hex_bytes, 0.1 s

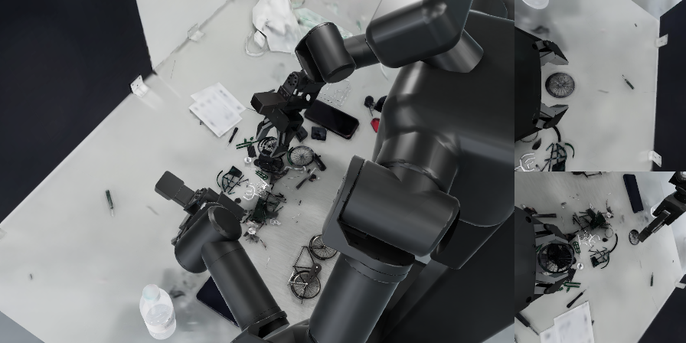R 28 1002 739, -41 87 -27, -55 0 84, 60. L -171 1014 505, -44 87 23, 46 0 89, 82. Camera 1071, 0 84 55, 100 0 0

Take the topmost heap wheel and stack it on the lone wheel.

7F67FF8098008008007F77F9800806800800800399
